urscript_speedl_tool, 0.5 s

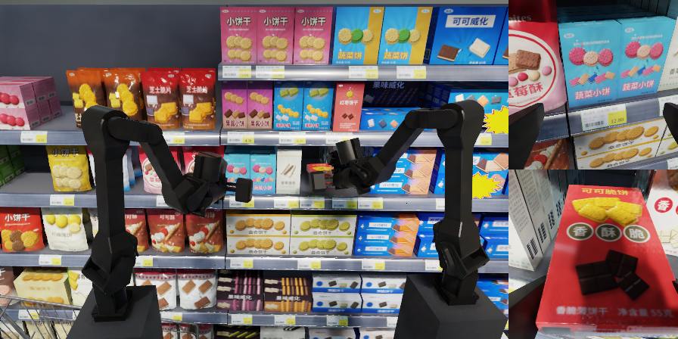R 243 467 993, -17 48 86, 98 -1 20, 75. L -81 429 905, 23 24 94, 97 1 -24, 86. Camera 538, 0 39 92, 100 0 0

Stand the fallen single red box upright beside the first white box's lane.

speedl(in_tool([-0.010, 0.018, -0.178, 0.37, 0.11, -0.15]), a=5) # right
rq_move(47) # right
speedl(in_tool([0.000, 0.000, 0.000, 0.00, 0.00, 0.00]), a=5) # left
rq_move(0) # left
